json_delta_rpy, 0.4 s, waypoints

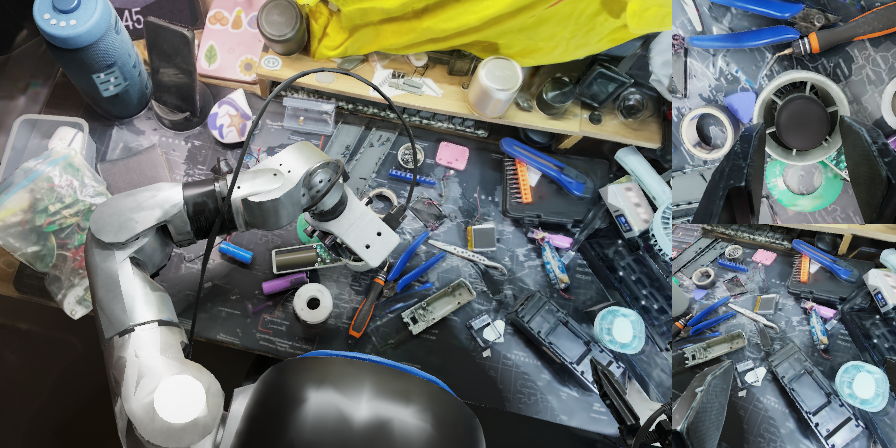R 160 -276 203, 74 35 -57, 39 -92 -6, 82. L 245 37 75, -13 -36 -92, -87 49 -7, 38. Camera 86 26 737, 26 6 -96, 23 -97 0

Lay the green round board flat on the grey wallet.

{"right": {"position": {"x": 0.0, "y": 0.0, "z": 0.1}}, "left": {"position": {"x": -0.5, "y": 11.8, "z": 76.2}, "rotation": {"roll": 0.2, "pitch": -0.9, "yaw": 0.0}, "grip": 0.44}}
